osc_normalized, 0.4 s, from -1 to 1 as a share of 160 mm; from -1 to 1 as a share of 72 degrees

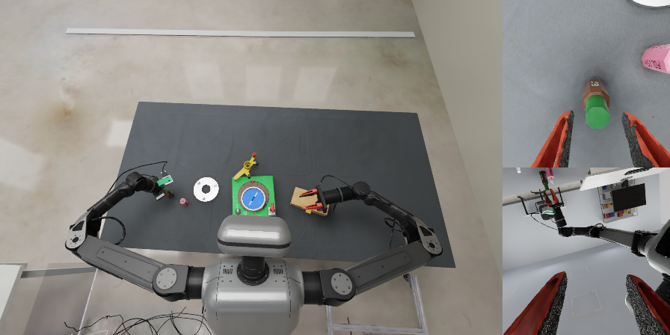R 300 -199 299, -20 97 -12, -96 -17 23, 49. L 381 462 99, 11 -13 -99, -83 -56 -2, 41. Camera 78 5 1225, 37 1 -93, 3 -100 0

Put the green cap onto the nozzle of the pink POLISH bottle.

[0.000, 0.000, 0.000, 0.000, 0.000, 0.000, -0.03, -0.003, -0.003, -0.106, 0.000, -0.002, 0.003, 0.17]
